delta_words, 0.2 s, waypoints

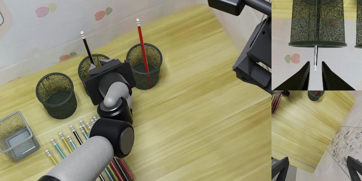R 178 459 282, -11 95 29, 52 -20 83, 89. L -86 743 413, -39 51 77, -88 2 -47, 18. Camera 872, 0 90 43, 100 0 0

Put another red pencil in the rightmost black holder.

R right 2 down 2 open 1 L right 5 down 5 near 30 tipnear 8 ccw 1 tipright 4 open 5
